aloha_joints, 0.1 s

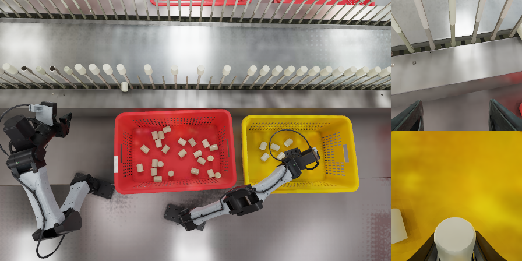R joints -43 140 123 -37 4 7, 447 -660 -40, 39 -44 -81, -77 -64 -2, 27. L joints 37 60 75 -59 20 18, 257 353 191, 75 12 -65, 17 -99 1, 56. Camera 202 -146 1081, 18 0 -98, 32 -95 6
[0.639, 1.053, 1.315, -1.036, 0.353, 0.311, 0.57, -0.744, 2.450, 2.151, -0.648, 0.062, 0.117, 0.28]

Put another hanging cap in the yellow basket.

[0.639, 1.053, 1.315, -1.036, 0.353, 0.311, 0.57, -0.747, 2.480, 2.139, -0.636, 0.092, 0.126, 0.22]
